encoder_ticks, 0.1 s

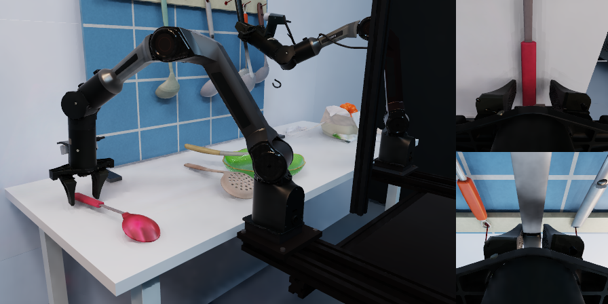R joints 26 104 -73 28 -60 -28, 494 -149 433, 88 -1 47, 2 100 0, 23. L joints 28 127 -87 -5 51 29, 396 493 24, 10 2 -100, -1 100 2, 52. Camera -402 839 358, 67 -69 -27, -72 -70 1
2349,3227,1219,2371,1370,1729,23,2368,3491,1055,1996,2624,2381,52

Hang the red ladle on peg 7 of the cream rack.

2349,3227,1219,2371,1370,1729,0,2364,3498,1068,1991,2613,2382,52
